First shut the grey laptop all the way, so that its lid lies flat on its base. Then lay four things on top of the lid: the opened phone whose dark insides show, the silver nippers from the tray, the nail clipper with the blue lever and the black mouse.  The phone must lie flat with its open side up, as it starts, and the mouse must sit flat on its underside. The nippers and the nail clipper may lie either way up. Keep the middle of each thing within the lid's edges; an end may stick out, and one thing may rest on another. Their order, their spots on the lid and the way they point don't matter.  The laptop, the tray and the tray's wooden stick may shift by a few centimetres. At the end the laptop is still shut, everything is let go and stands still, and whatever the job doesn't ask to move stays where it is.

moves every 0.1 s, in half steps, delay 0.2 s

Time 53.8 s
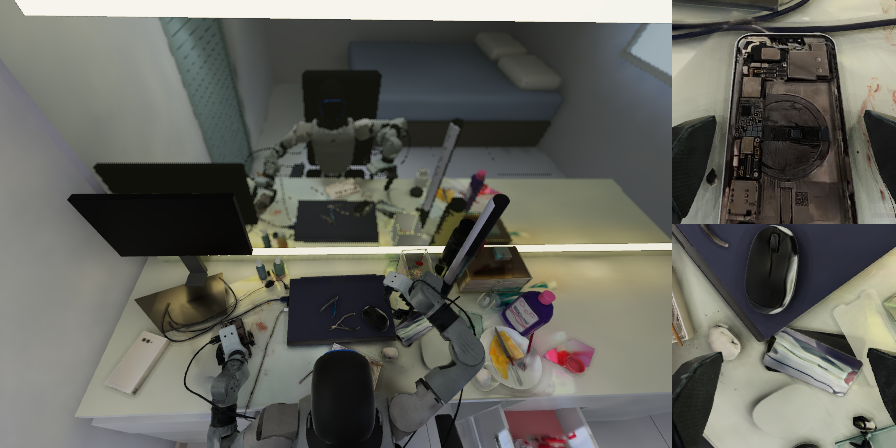C549 R548709347479597514555500584082e572667303 L418746337466562571591500542081e433723261

L498512500502498498460
L498508498500498498460
L498508496498498498460
L500510496498498498460
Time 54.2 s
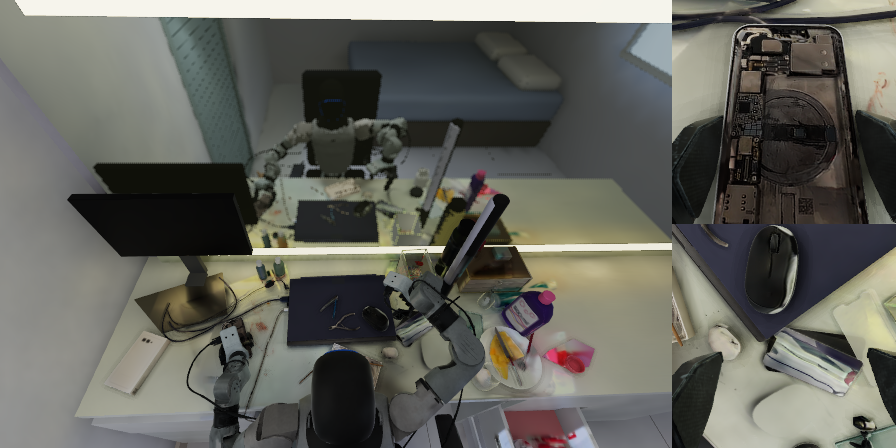C549 R548709347479597514555500584082e572667303 L417748337466561572591500543071e434724261

L500508496498498498460
L500490496
L500470496
L502446498
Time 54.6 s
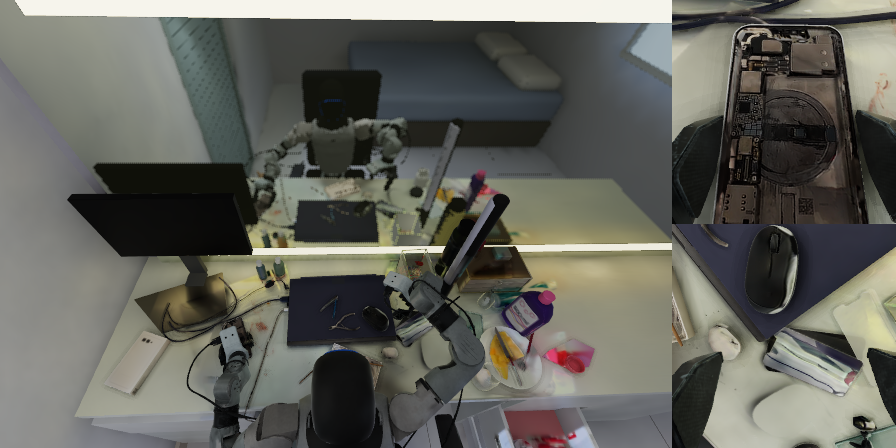C549 R548709347479597514555500584082e572667303 L417748337466561572590500543072e434724261

L502422502
L502440504
L504470502
L502488502
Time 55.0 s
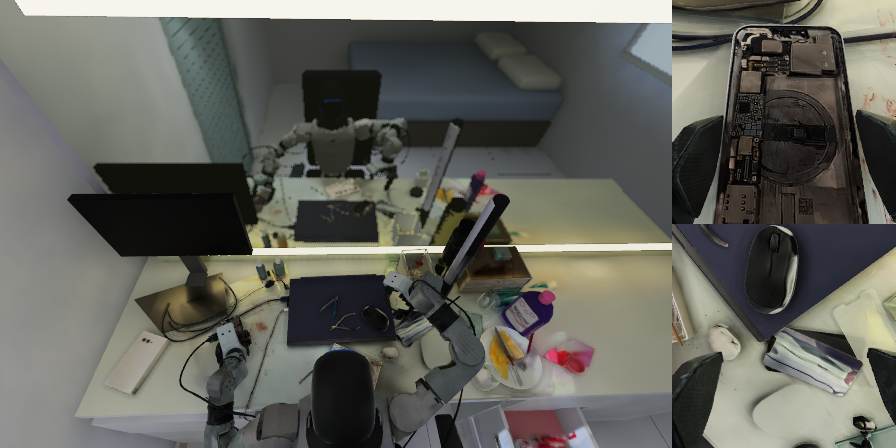C549 R548709347479597514555500584082e572667303 L417740336466563570590500543072e432722263

L500488504
L500488506
L498488506
L498490504
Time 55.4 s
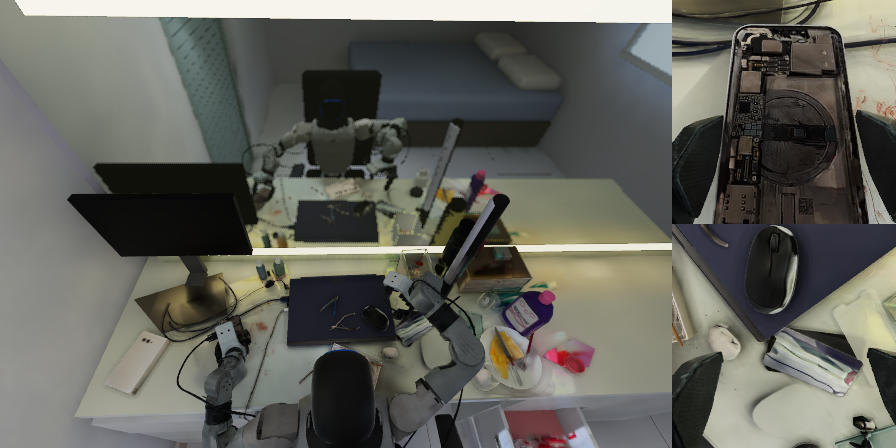C549 R548709347479597514555500584082e572667303 L418739336467563570590500543072e431721263

L498494502
L500496502
hold
hold
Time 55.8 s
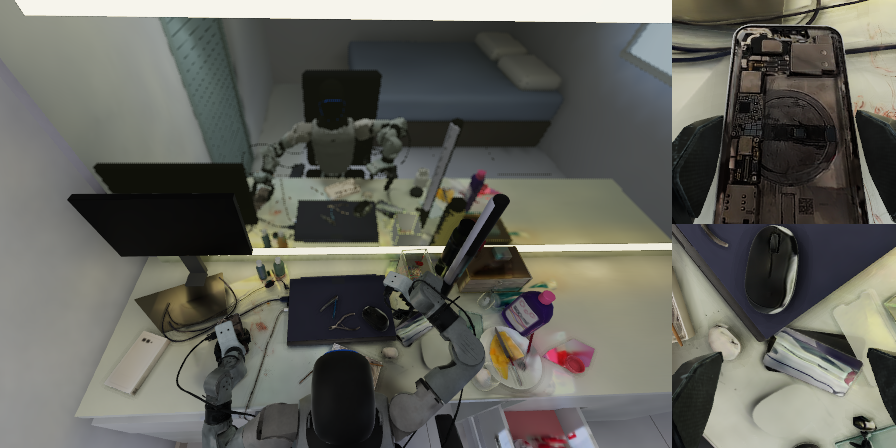C549 R548709347479597514555500584082e572667303 L417738336466562571590500543072e431721264

hold
L506500504500502500490e500502502
L523504515502508498490e500504510
L548508532502516496490e501506522
L572512545500524494490e502508536
L593514554500530494490e502508548
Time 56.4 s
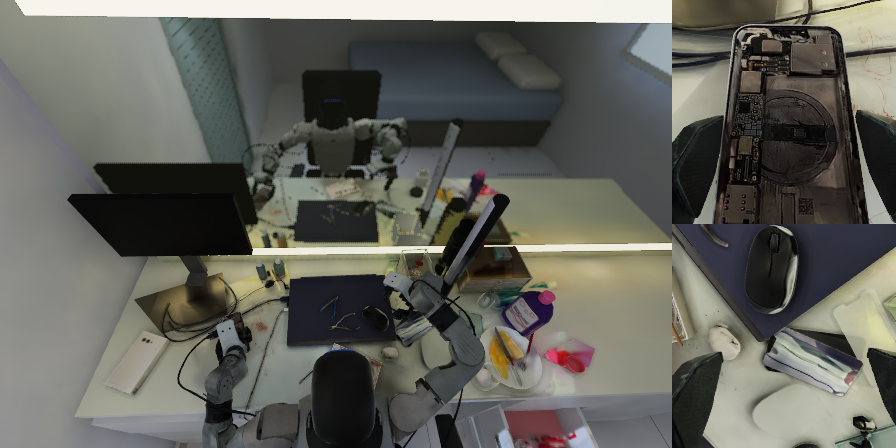C549 R548709347479597514555500584082e572667303 L419737338469561573591498541072e431721265

L609514555498536494490e505506554
L623514552496540494490e505502558
L628510546496542496490e507498560
L630512536496542500490e509496560
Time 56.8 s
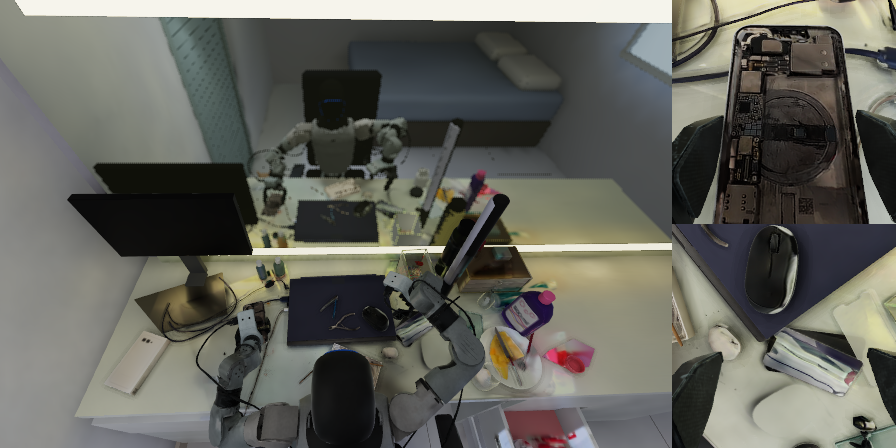C549 R548709347479597514555500584082e572667303 L436737349486560579597494522072e431722274

L623512526496542504490e511494556
L613510517496540506490e511490554
L599508509496534508490e510488548
L580508504496528508490e508488540
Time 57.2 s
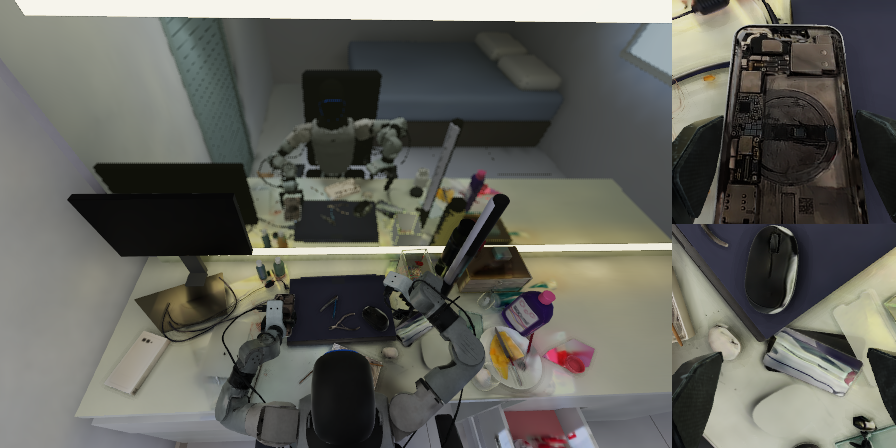C549 R548709347479597514555500584082e572667303 L458737355506560580600495496072e432721284

L560508501496522506490e507490530
L536508498496514504490e505494518
L518506499498506502490e502498510
L508504502
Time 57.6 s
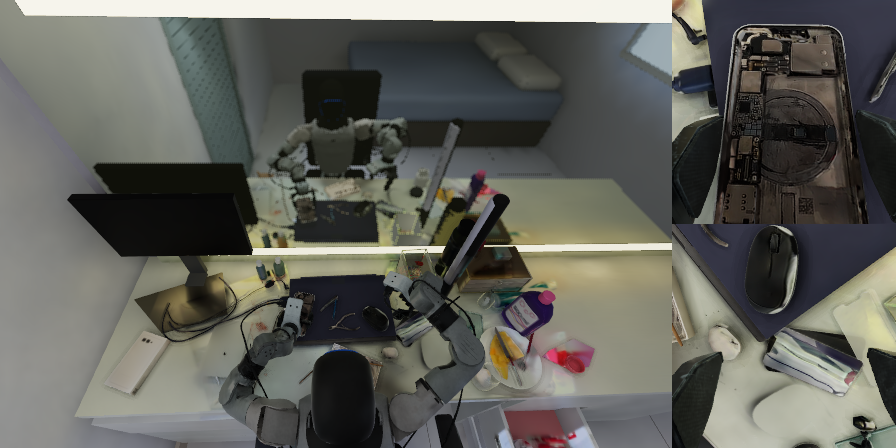C549 R548709347479597514555500584082e572667303 L471737356517561577598499480072e434719291

L502500504
L502498504
L500498504
L500498504
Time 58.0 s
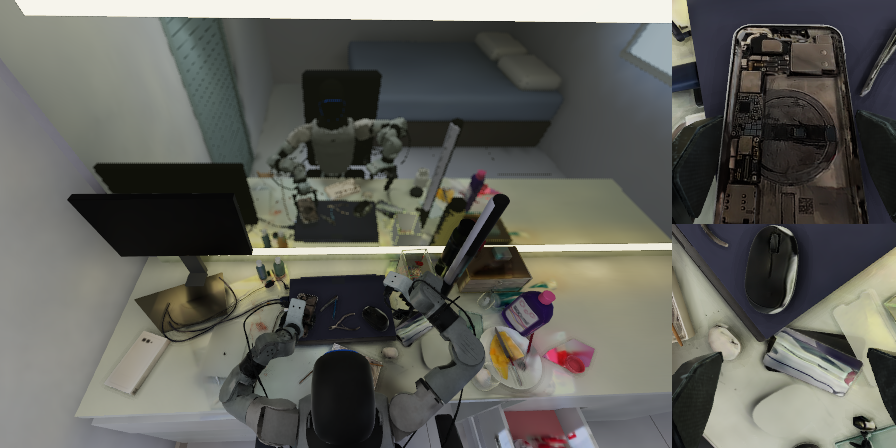C549 R548709347479597514555500584082e572667303 L473738356518562576598499478072e434719292

L502498504
hold
hold
hold
L500508500
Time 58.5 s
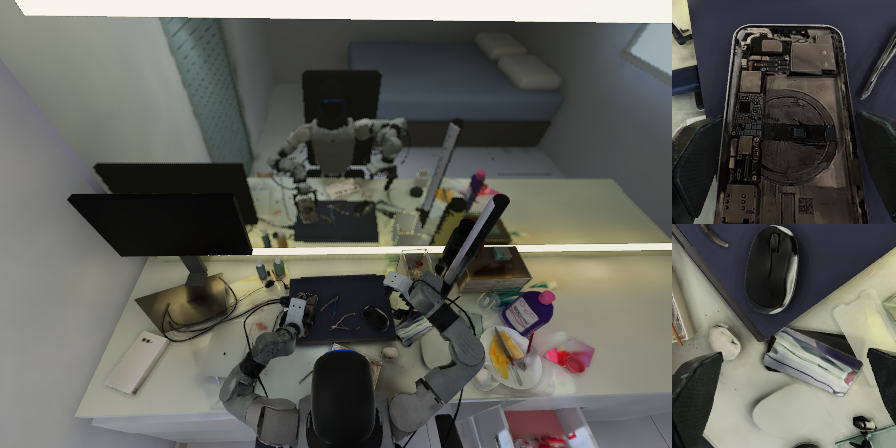C549 R548709347479597514555500584082e572667303 L473738356518562577598500478072e434719292

L500518500
L500524500
L500524498
L500520500
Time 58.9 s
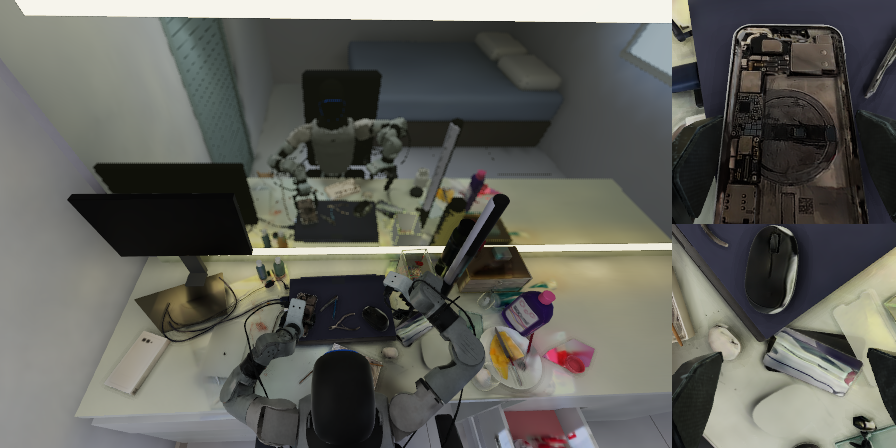C549 R548709347479597514555500584082e572667303 L473740356517562577598500478072e434719291

L500516500
L500510500500500500514
L500506498498500500512
L500504498498500500510
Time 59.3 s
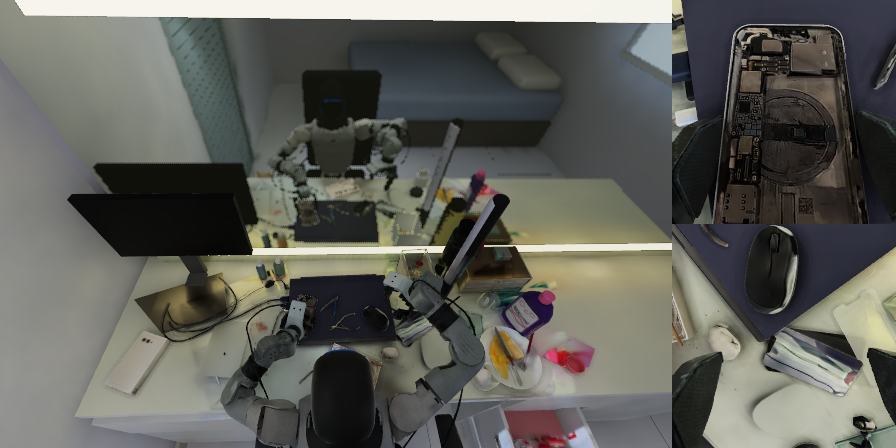C549 R548709347479597514555500584082e572667303 L473743356517561577598500479072e435721290

L502506496
L502504496
L502504496
L502504496
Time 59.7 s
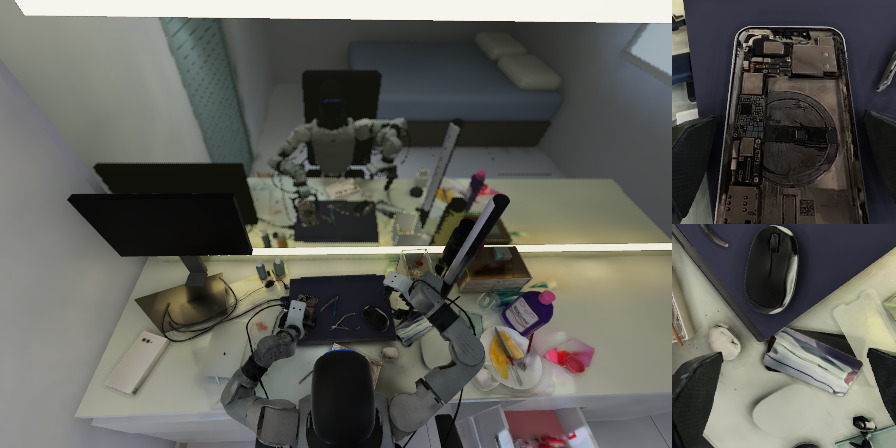C549 R548709347479597514555500584082e572667303 L473743357517561577598500479081e435721290

L498484494
L494466494
L475436485508504498500
L459418478518506495500
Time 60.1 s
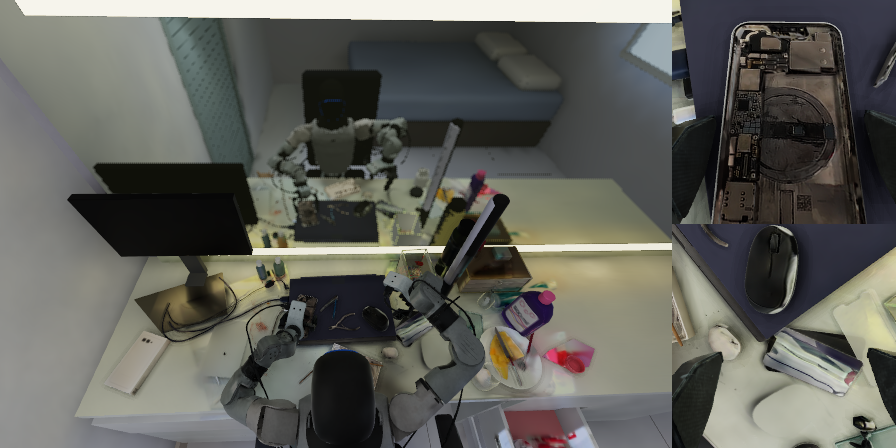C549 R548709347479597514555500584082e572667303 L473742356517562576598500478081e434720289

L446410469526510493500
L449404470533512488500
L453406478532510490500
L459404488532506494500
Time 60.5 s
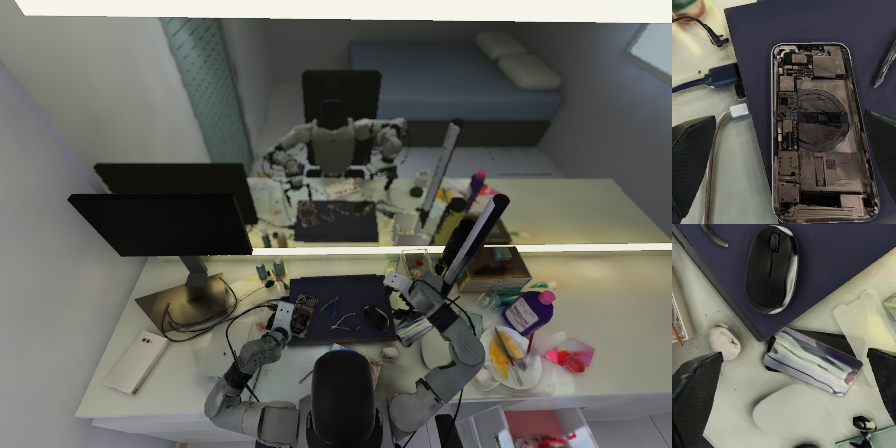C549 R548709347479597514555500584082e572667303 L464731351521556580597499475081e427714283

L474428499522502499500
L486464501512500499500
L494486502
L496496500
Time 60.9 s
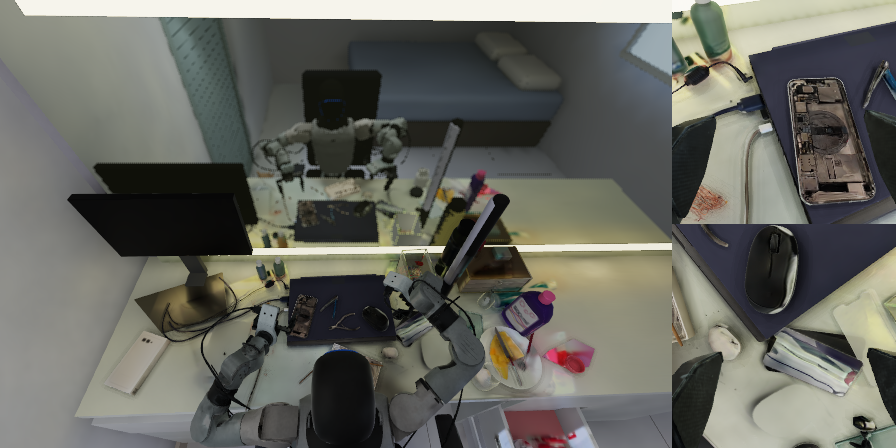C549 R548709347479597514555500584082e572667303 L458719349526544586596499472081e424710273

L496500500
L496500500
L496498502
hold
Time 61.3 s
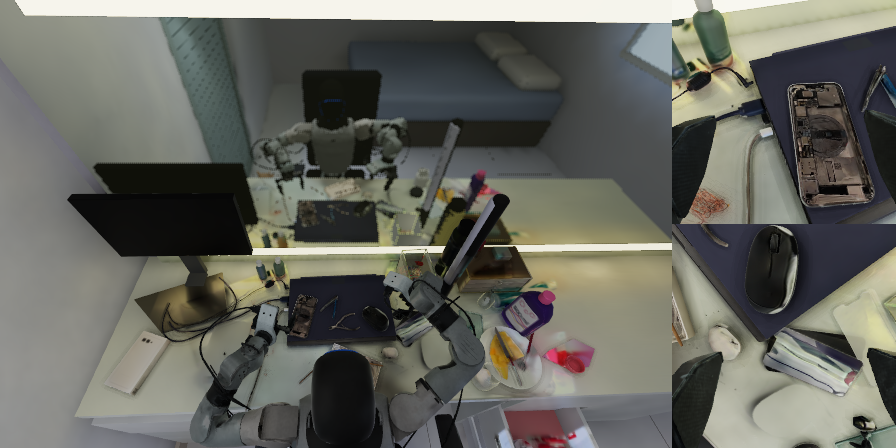C549 R548709347479597514555500584082e572667303 L458718349526543587596499471081e424710273

hold
hold
hold
hold
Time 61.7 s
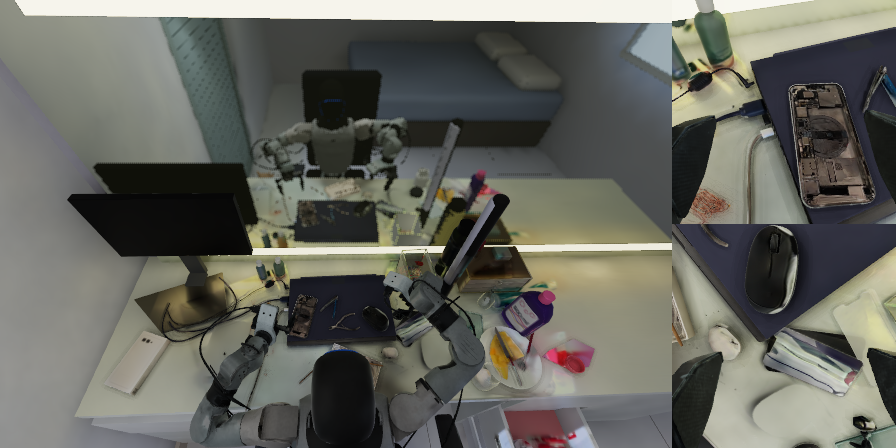C549 R548709347479597514555500584082e572667303 L458718349526542587596499472081e424710273

hold
hold
hold
hold
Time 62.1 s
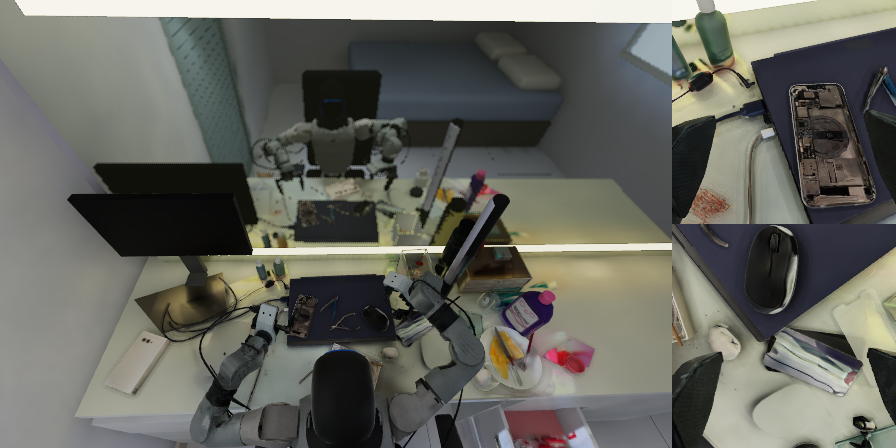C549 R548709347479597514555500584082e572667303 L458718349526542587596499472081e424710273

hold
hold
hold
hold
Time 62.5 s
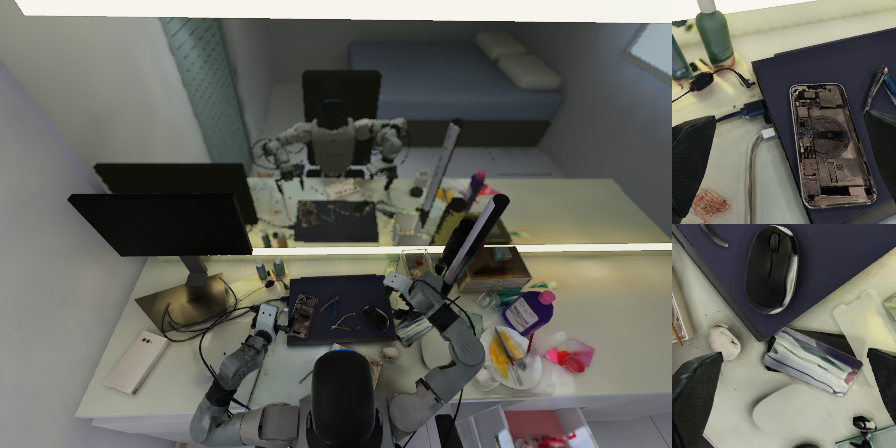C549 R548709347479597514555500584082e572667303 L458718349526542587596499472081e424710273

done
